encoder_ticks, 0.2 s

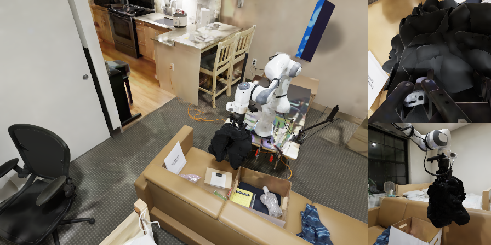R joints -15 -9 -4 -116 2 106 9, 482 -153 680, 0 4 -100, 46 89 3, 52. Camera 1578 46 1680, -65 -36 -66, -48 87 0
1876,1946,2008,724,2072,3256,2153,52

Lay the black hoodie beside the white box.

1892,1893,2041,697,2054,3232,2236,12
